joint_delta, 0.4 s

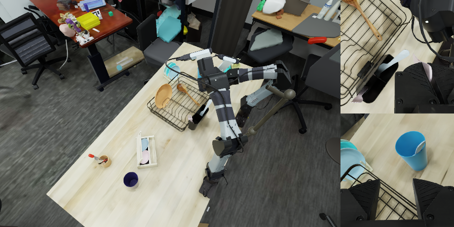R joints 19 67 44 -25 54 63, 323 -299 191, 64 -63 -44, -77 -54 -34, 48. L joints -42 93 122 -81 24 2, 227 -63 359, 14 -67 -72, -82 -49 30, 5. Camera 63 583 1060, 29 -46 -84, -85 -53 0

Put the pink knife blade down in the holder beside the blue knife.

R421589398755586408501 L410544494455321598495
